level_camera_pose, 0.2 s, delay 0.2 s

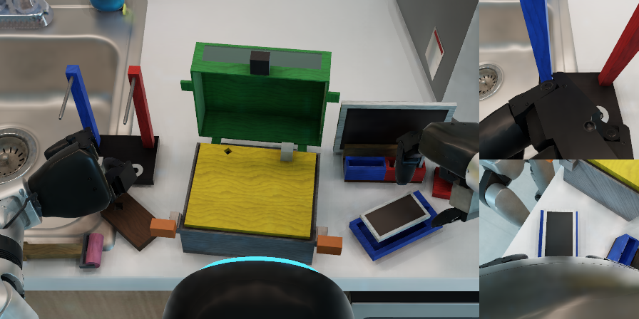R 206 699 452, -46 86 -23, -48 -2 88, 58, tips -44 47 122, -43 113 117, -61 44 48. L -201 727 530, 4 68 73, 100 0 -5, 17, tips 37 76 121, 38 98 115, 60 45 48. Camera 757, -1 81 59, 100 2 0
R552675363454586477452498588058t500500500i500500500m500500500 L450682382504568573600500495017t500500500i500500500m500500500

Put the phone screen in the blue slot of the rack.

R550678363455586477452498588064i500499500 L450682382504568573600500495026t500498501i500501500
